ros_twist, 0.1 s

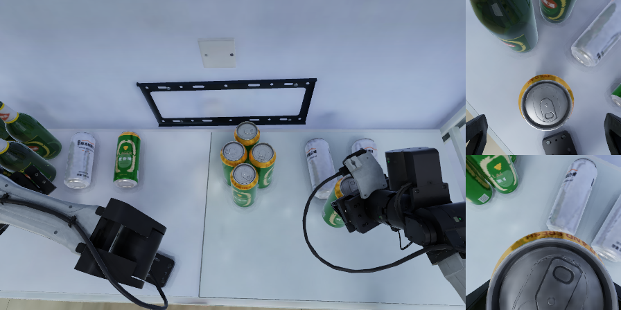R 269 -119 196, 33 39 -86, 76 -65 0, 66. L 12 514 205, 13 38 -91, 94 -33 0, 98. Camera -1 3 787, 42 21 -88, 37 -93 -5

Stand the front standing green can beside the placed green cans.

right_twist: {linear: {x: 0.003, y: 0.098, z: 0.009}, angular: {x: 0.02, y: -0.01, z: 0.37}}
right_gripper: {position: 0.025}
left_twist: {linear: {x: 0.000, y: 0.000, z: 0.000}, angular: {x: 0.00, y: 0.00, z: 0.00}}
left_gripper: {position: 0.098}
